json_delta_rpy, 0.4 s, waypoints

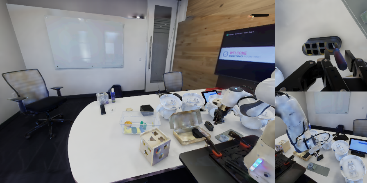R 412 -251 103, 26 -13 -96, -83 49 -29, 32. Camera -150 634 655, 89 -29 -35, -29 -96 3

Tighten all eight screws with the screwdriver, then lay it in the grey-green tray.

{"arm": {"position": {"x": 3.6, "y": -1.2, "z": -16.6}, "rotation": {"roll": -1.0, "pitch": 0.7, "yaw": 8.0}, "grip": 0.36}}
